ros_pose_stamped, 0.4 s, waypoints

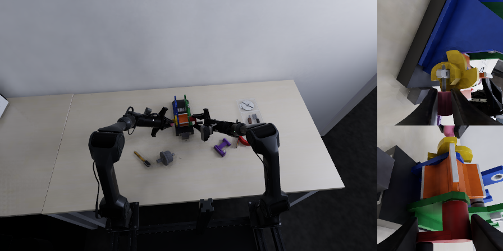R 451 -17 72, 48 81 -33, 49 7 87, 51. L 426 109 95, 30 -72 -62, 49 -44 75, 14. Camera -173 20 1005, 54 0 -84, -2 -100 -1
right_pose: {position: {x: 0.4505, y: -0.0174, z: 0.0716}, orientation: {x: 0.366, y: 0.730, z: 0.576, w: 0.038}}
right_gripper: {position: 0.0507}
left_pose: {position: {x: 0.4256, y: 0.1092, z: 0.0955}, orientation: {x: 0.848, y: 0.303, z: 0.023, w: 0.434}}
left_gripper: {position: 0.0141}

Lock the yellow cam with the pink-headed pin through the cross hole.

right_pose: {position: {x: 0.4505, y: -0.0173, z: 0.0722}, orientation: {x: 0.365, y: 0.730, z: 0.577, w: 0.037}}
right_gripper: {position: 0.0098}
left_pose: {position: {x: 0.4313, y: 0.1100, z: 0.0918}, orientation: {x: 0.846, y: 0.303, z: 0.023, w: 0.438}}
left_gripper: {position: 0.0000}
